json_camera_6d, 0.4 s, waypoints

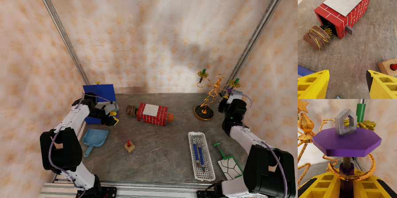R 475 -1 767, 38 -57 73, 93 24 -29, 16. L -207 114 797, 65 28 71, 41 65 -63, 54. Camera 823, -1 -69 -72
{"right": {"position": [0.475, -0.001, 0.767], "rotation": [0.009, -0.785, -0.620, 0.925, 0.241, -0.292], "gripper": 0.016}, "left": {"position": [-0.207, 0.114, 0.797], "rotation": [0.640, -0.703, -0.310, 0.411, 0.655, -0.635], "gripper": 0.054}}

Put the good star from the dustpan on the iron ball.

{"right": {"position": [0.476, 0.000, 0.767], "rotation": [0.012, -0.785, -0.619, 0.922, 0.249, -0.297], "gripper": 0.000}, "left": {"position": [-0.207, 0.114, 0.797], "rotation": [0.640, -0.702, -0.311, 0.410, 0.655, -0.635], "gripper": 0.053}}
